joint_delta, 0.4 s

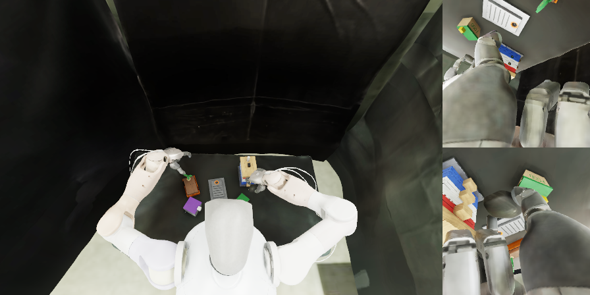R joints 106 -58 -34 104 -105 11 3, 432 -168 126, -1 0 -100, -85 -53 0, 39, tips -49 -73 200, -46 -122 200, -22 -78 97, -3 -80 91, 16 -85 80. L joints 66 -57 33 86 -107 33 12, 527 224 219, -2 -27 -96, 98 -22 4, 93, tips -59 46 197, -58 156 196, -25 78 97, -3 80 93, 15 86 83. Camera -113 10 1352, 56 0 -83, 0 -100 -1

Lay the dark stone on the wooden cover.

R507528512455514507531461t500500500 L500500500500500500500502t500501500i500500500r500500500
